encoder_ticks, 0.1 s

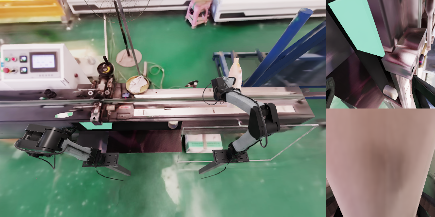R joints 15 93 60 -29 60 21, 372 -451 172, 45 -78 -44, -55 -63 55, 77. L joints 82 99 43 -49 51 23, 156 582 49, 74 -26 -61, 55 -28 79, 97. Camera -179 20 957, 49 -1 -87, -3 -100 0
2218,3105,2733,1712,2731,2286,77,2986,3173,2537,1495,2623,2310,97

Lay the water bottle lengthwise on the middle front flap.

2274,3105,2785,1686,2801,2303,37,2986,3173,2537,1495,2623,2310,98
